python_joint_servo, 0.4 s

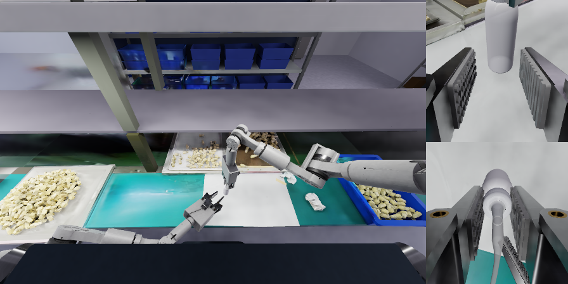R joints -49 98 56 -79 29 102 131, 414 -73 120, 0 -1 -100, -96 -28 0, 19. L joints 67 98 -5 -70 61 48 -107, 369 -30 82, 69 -60 -41, -66 -75 1, 32. Torso joints 190. Base. Camera 59 1 818, 69 0 -73, 0 -100 0
right.servo_j([-0.861, 1.719, 0.978, -1.387, 0.507, 1.777, 2.281])
right.gripper.move(0.019)
left.servo_j([1.176, 1.706, -0.096, -1.227, 1.067, 0.835, -1.867])
left.gripper.move(0.032)
torso.move(0.190)
base.move(0.000, 0.000, 0.000)

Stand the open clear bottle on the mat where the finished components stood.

right.gripper.move(0.016)
left.servo_j([1.132, 1.746, -0.093, -1.125, 1.068, 0.802, -1.929])
left.gripper.move(0.050)
base.move(0.000, 0.000, -0.001)
